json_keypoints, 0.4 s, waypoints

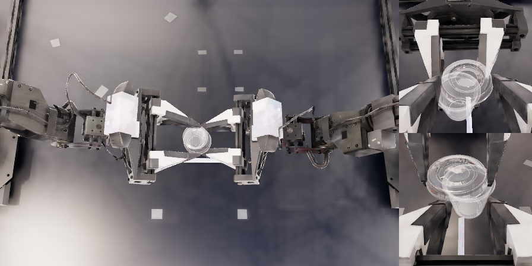R 16 -1 119, 1 96 -27, 100 -1 0, 31. L 6 10 153, -1 -94 -34, -100 1 -1, 45. Camera -171 -6 814, 28 1 -96, 1 -100 -1
{"right": {"points": [13.8, -116.4, 151.4, -9.9, -0.6, 118.4, 41.0, -1.4, 118.7]}, "left": {"points": [7.1, 122.9, 193.8, -26.3, 10.3, 153.0, 39.0, 9.7, 153.5]}}

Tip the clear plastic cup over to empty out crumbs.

{"right": {"points": [9.5, -116.6, 151.3, -12.1, -1.2, 118.2, 32.0, -1.3, 118.4]}, "left": {"points": [11.0, 126.0, 195.2, -19.1, 12.8, 154.9, 42.3, 13.0, 155.3]}}
